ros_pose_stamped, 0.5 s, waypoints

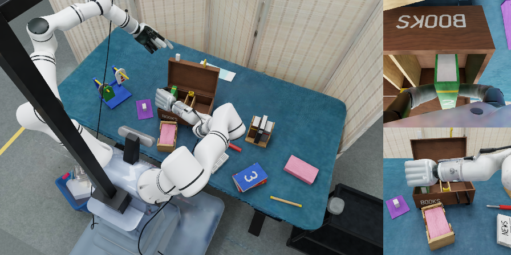R 449 82 107, 64 7 -77, -12 99 0, 21, tips -2 96 119, -15 116 149, -15 87 76, -34 78 72, -51 80 66. L 520 114 358, 1 -99 -15, 68 12 -72, 95, tips 6 67 144, 16 153 150, 21 87 84, 37 78 73, 54 80 67. Camera -237 -341 1155, 48 22 -85, 42 -91 1
right_pose: {position: {x: 0.4486, y: 0.0816, z: 0.1074}, orientation: {x: -0.056, y: 0.938, z: 0.019, w: 0.341}}
right_gripper: {position: 0.0212}
right_thumb: {thumb_x: -0.0018, thumb_y: 0.0962, thumb_z: 0.1189}
right_index: {index_x: -0.0146, index_y: 0.1157, index_z: 0.1491}
right_middle: {middle_x: -0.0154, middle_y: 0.0867, middle_z: 0.0764}
right_ring: {ring_x: -0.0342, ring_y: 0.0785, ring_z: 0.0725}
right_little: {little_x: -0.0515, little_y: 0.0804, little_z: 0.0663}
left_pose: {position: {x: 0.5195, y: 0.1143, z: 0.3578}, orientation: {x: 0.272, y: 0.706, z: -0.607, w: 0.243}}
left_gripper: {position: 0.0949}
left_thumb: {thumb_x: 0.0062, thumb_y: 0.0671, thumb_z: 0.1441}
left_index: {index_x: 0.0164, index_y: 0.1526, index_z: 0.1500}
left_middle: {middle_x: 0.0212, middle_y: 0.0867, middle_z: 0.0838}
left_ring: {ring_x: 0.0370, ring_y: 0.0777, ring_z: 0.0726}
left_little: {little_x: 0.0543, little_y: 0.0799, little_z: 0.0672}

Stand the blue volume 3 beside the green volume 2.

right_pose: {position: {x: 0.4473, y: 0.0821, z: 0.1197}, orientation: {x: -0.055, y: 0.939, z: 0.021, w: 0.339}}
right_gripper: {position: 0.0340}
right_thumb: {thumb_x: -0.0022, thumb_y: 0.0951, thumb_z: 0.1209}
right_index: {index_x: -0.0146, index_y: 0.1176, index_z: 0.1498}
right_ring: {ring_x: -0.0342, ring_y: 0.0785, ring_z: 0.0724}
left_pose: {position: {x: 0.5011, y: 0.0966, z: 0.3385}, orientation: {x: 0.413, y: 0.695, z: -0.516, w: 0.282}}
left_gripper: {position: 0.1001}
left_thumb: {thumb_x: 0.0062, thumb_y: 0.0679, thumb_z: 0.1437}
left_index: {index_x: 0.0166, index_y: 0.1518, index_z: 0.1501}
